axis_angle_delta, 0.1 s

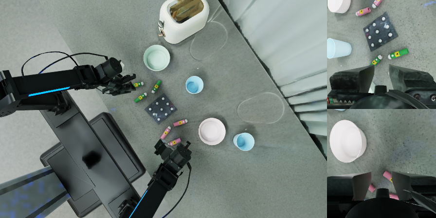R 300 -200 123, 41 -2 -91, -87 -31 -38, 35. L 276 137 141, 36 -45 -82, -81 28 -52, 26. Camera 304 -56 1131, 4 5 -100, 82 -58 0

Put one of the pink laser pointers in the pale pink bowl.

right position: 0.2 1.2 -3.0; rotation: -0.24 0.45 0.86 31.7; gripper: 3.4
left position: 0.3 -2.8 -3.1; rotation: -0.23 0.89 0.39 26.3; gripper: 2.6
